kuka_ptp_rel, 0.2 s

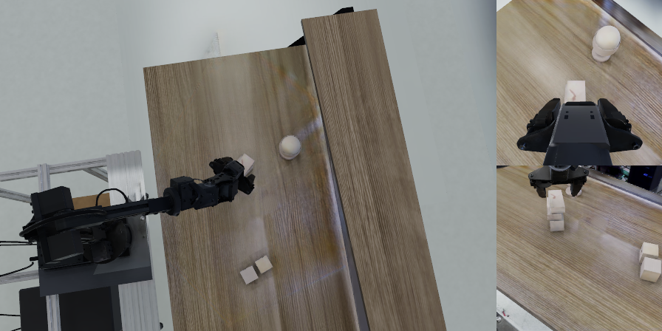R joints 8 -4 37 34 35 -61, 301 91 94, 38 34 -86, 69 -72 1, 50. Camera 293 -71 1045, 3 18 -98, 99 -15 0

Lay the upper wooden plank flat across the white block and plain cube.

PTP_REL {A1 -0.02, A2 0.23, A3 0.22, A4 0.24, A5 -0.17, A6 -0.33}
GRIP(50.3)
